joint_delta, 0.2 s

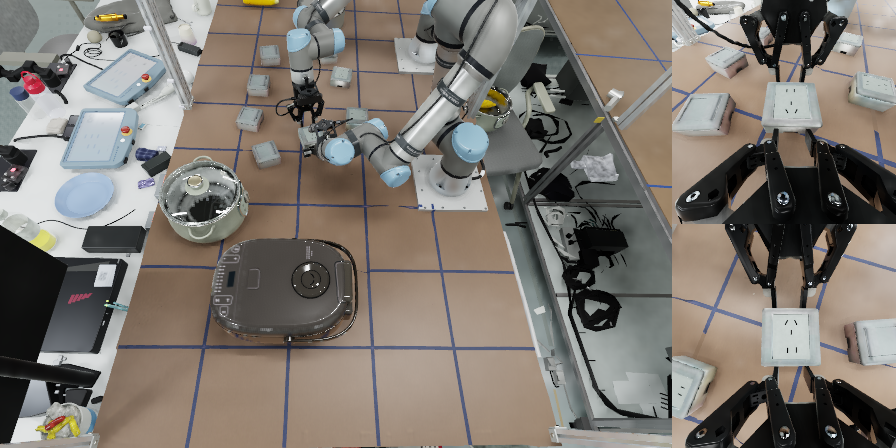R joints 121 -52 79 -122 -76 -78, 525 170 73, -8 24 -97, 95 32 0, 43. L joints -62 -102 -133 -44 46 103, 486 275 67, 23 -67 -71, -94 -33 0, 44. Camera 469 1124 1033, -4 -48 -87, -100 0 5

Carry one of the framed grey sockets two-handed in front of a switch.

R494526464513507484501 L493470521523493479499
